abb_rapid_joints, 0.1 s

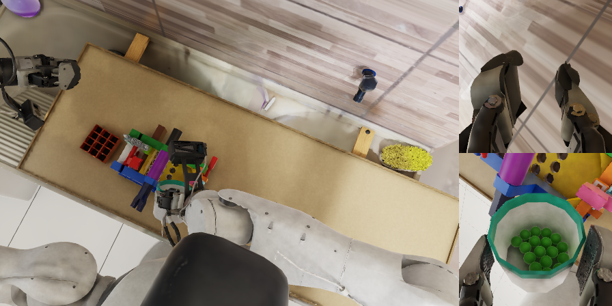R joints 49 -79 -11 -114 98 43 14, 232 146 173, 9 52 -85, 42 -79 -44, 77. L joints 32 15 -30 -85 126 49 56, 388 461 208, 56 -72 -41, 49 69 -54, 27. Camera 189 1 1060, 19 8 -98, 40 -91 0
T_ROB_R: MoveAbsJ [49.4,-79.5,-10.9,-114.1,97.7,43.4,13.9], vmax, fine, tool0;
T_ROB_R: g_MoveTo 77.4;
T_ROB_L: MoveAbsJ [32.0,15.4,-30.3,-85.4,126.4,49.3,56.0], vmax, fine, tool0;
T_ROB_L: g_MoveTo 27.3;

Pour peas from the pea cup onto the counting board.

T_ROB_R: MoveAbsJ [51.9,-81.4,-14.0,-114.4,100.3,39.6,12.7], vmax, fine, tool0;
T_ROB_R: g_MoveTo 36.7;
T_ROB_L: g_MoveTo 28.0;
